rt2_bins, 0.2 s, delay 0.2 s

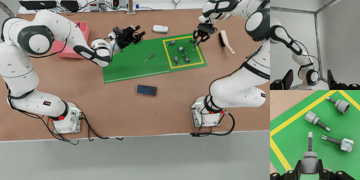R 522 -531 91, -37 21 -91, 49 87 0, 33. L 424 -46 366, 14 -83 54, -9 54 84, 64. Camera -174 26 1018, 31 -2 -95, -4 -100 1

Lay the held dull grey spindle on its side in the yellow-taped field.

0 128 128 128 128 128 128 253 128 128 128 128 128 128 71
